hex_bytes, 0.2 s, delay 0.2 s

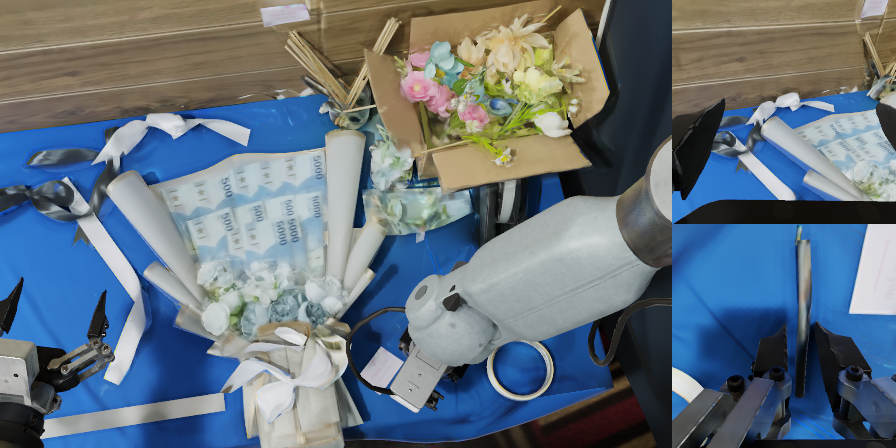R 126 1170 206, 0 100 0, -84 0 54, 17. L -305 903 249, 12 26 96, 99 0 -12, 92. Camera 1182, 0 94 34, 100 0 0

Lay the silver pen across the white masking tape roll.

80280480C8078017EFFFF800800800800800800000
